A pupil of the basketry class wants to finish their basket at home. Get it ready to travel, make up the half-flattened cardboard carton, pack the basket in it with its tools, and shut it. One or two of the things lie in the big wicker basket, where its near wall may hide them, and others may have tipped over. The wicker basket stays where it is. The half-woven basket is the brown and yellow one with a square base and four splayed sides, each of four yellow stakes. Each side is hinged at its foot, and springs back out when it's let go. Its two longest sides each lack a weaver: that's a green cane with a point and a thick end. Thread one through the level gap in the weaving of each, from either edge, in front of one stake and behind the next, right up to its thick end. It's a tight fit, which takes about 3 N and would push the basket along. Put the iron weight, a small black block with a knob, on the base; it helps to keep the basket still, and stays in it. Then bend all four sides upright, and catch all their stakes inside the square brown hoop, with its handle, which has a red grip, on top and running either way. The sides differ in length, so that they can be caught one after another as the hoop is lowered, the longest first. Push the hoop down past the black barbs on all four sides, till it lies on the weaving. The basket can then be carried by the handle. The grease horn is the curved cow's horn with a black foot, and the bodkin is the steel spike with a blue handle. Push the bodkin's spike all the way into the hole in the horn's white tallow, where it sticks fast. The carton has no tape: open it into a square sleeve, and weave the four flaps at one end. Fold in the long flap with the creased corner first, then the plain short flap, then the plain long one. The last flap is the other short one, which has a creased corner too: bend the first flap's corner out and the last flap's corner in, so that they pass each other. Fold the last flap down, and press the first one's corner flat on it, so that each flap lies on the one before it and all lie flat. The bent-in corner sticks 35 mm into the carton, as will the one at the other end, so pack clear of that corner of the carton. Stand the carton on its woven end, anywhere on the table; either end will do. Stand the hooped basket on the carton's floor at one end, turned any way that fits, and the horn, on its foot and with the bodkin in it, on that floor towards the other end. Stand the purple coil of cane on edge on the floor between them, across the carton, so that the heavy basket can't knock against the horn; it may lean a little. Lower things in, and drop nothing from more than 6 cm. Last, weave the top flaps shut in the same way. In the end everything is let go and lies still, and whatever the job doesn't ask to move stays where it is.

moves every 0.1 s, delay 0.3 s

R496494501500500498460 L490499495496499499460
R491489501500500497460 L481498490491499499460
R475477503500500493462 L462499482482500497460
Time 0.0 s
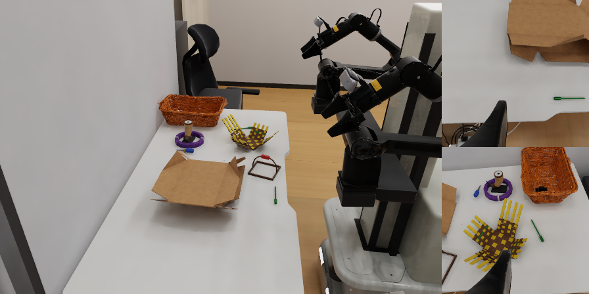C530 R578603611418556509514506599100 L566609464425565510511498599100

R461468505500500491481 L448501476475502496460
R445466508501500490493 L436508475468508495472
R435469510501500489500 L430514477464513494490
R428480513500499489500 L431525487465521492500
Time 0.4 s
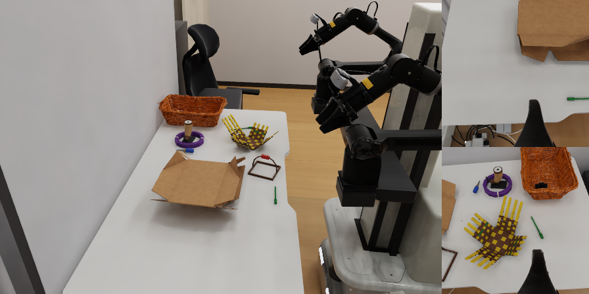C530 R573598611423563508515505599047 L556610460428570499511513599035

R425489514500499490500 L435533494467526491500
R425501516501500490500 L445544505473531489500
R425508516500500491500 L453552512477534488500
R428518516500500491500 L466561521483537487500
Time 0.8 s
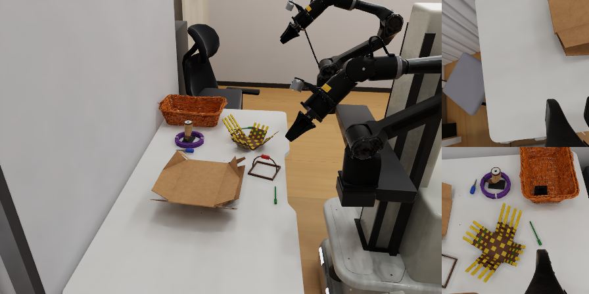C530 R551590615433574508515503599047 L535618453434573483532547582025

R430525518500500492500 L476567527488538486500
R434533518500499492500 L492571534494538484500
R437537519500500493500 L503571539499538484500
R441543518500500493500 L518569542505536483500
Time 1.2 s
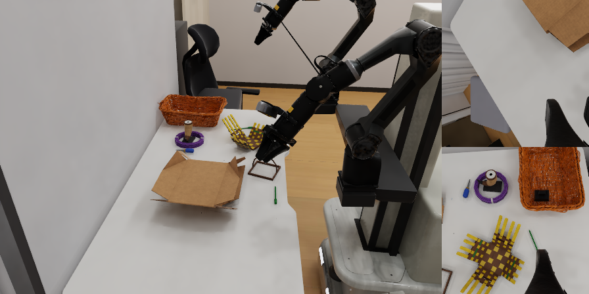C530 R527597620445583506515503599047 L523638458442581491568554550025

R445548518500500493500 L528565544509535483500
R450553518500500493500 L536554542512530484500
R454556518500500494500 L538544539514525485500
R459560517499500494500 L536532532513519488500
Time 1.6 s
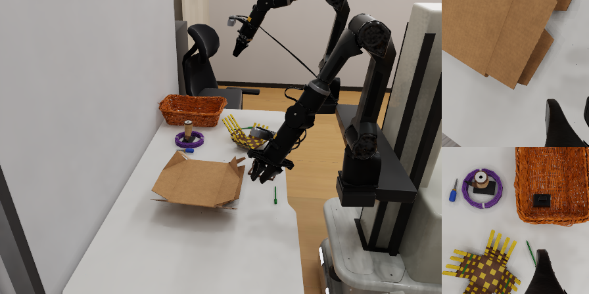C530 R507611625454589505515502599047 L527661469461591513591537516025

R463562517499500494500 L533525527512515489500
R468564516499500494500 L522514517508509493500
R472566515499500494500 L512507509504504496500
R479560513500500495500 L507503503502502498500
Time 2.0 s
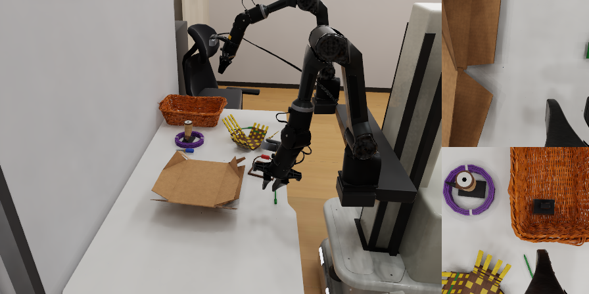C530 R494632630463593504515501599047 L537673480480592533597522497025

R484553511500500496500 L506502502
R488542510500500498500 L505501502
R490535509500500498500 L505501502
R493521508 L504501501
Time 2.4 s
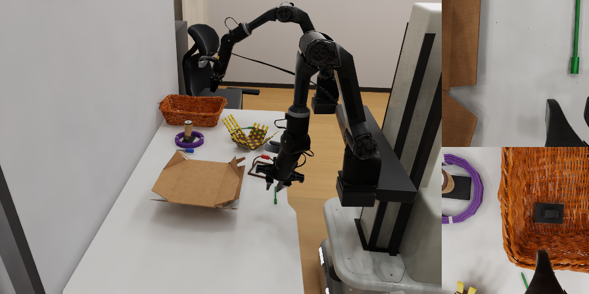C530 R487654633471596503515502599047 L539675481483592536598520494025

R495509505 L503501500
R496501504
R497499504
R498500504
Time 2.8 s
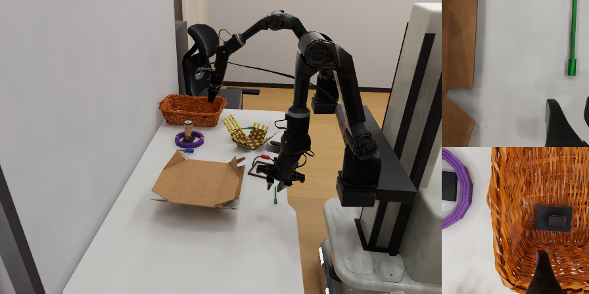C530 R486663635474597502515501599047 L540675482484591537598519494025

R498500504
R498500503
R499500502
hold
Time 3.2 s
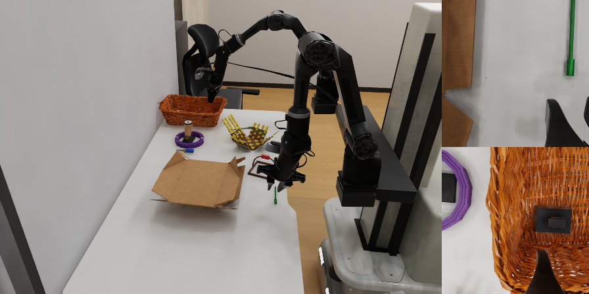C530 R485663635473596503515501599047 L540675482485591537598519494025

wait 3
R499508501500501500500
R497515501500502500500
R494530503500505500500
R491539504500506500500
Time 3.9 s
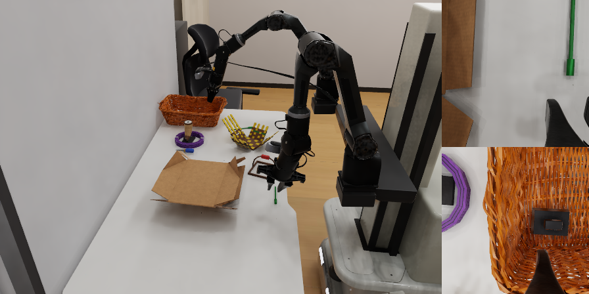C530 R485663636473596503515501599047 L540675482485591537598519494025

R490539503500505501500
R491535502
R491526501
R492520500
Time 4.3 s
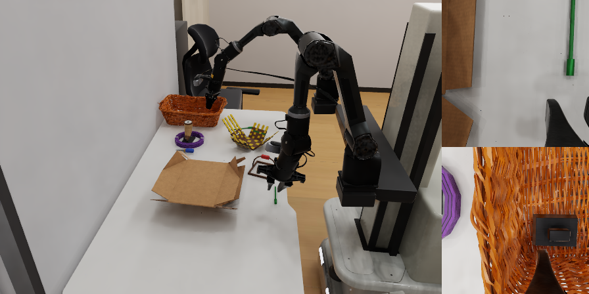C530 R483675637473596504521502598047 L540675482485591537598519494025

R494511499
R497504499
R498500498
R498499498
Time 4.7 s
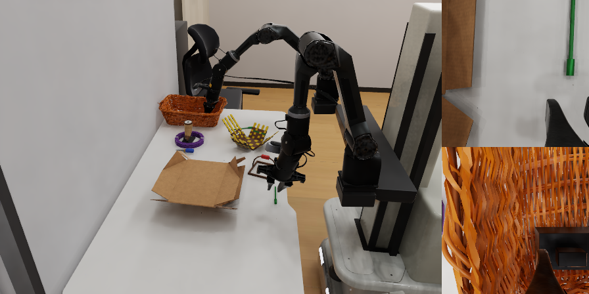C530 R481683638473596504521502598047 L540675482485591537598519494025

R498499498
R498499498
R499499498
R500500498
hold
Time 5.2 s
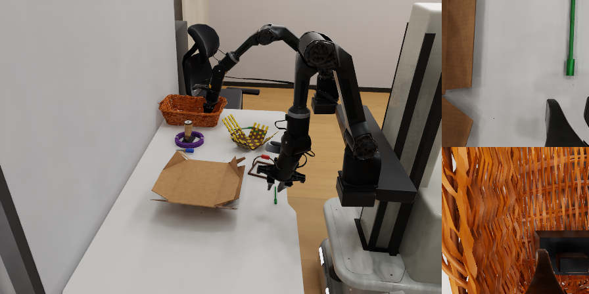C530 R480683638472596504522502598047 L540675482485591537598519494025

hold
hold
hold
hold
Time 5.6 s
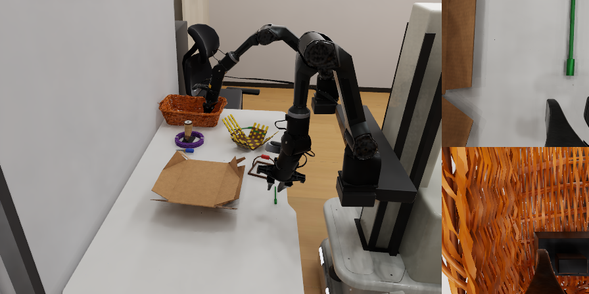C530 R480683638472596505521501598047 L540675482485591537598519494025

R500500500500501500460
R500500500500501500460
R500500500500500500469
R500500500500500500479
R500500500500500500478
R500500499500500500478
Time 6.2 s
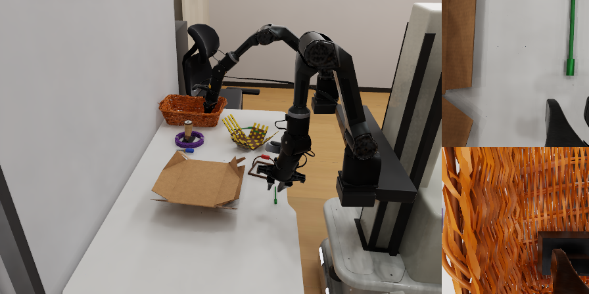C530 R480683637472596505522501598022 L540675482485591537598519494025

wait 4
R501492500
R501484500
R501465500
R500446500
R499431498500499501490
R501425495500498502490
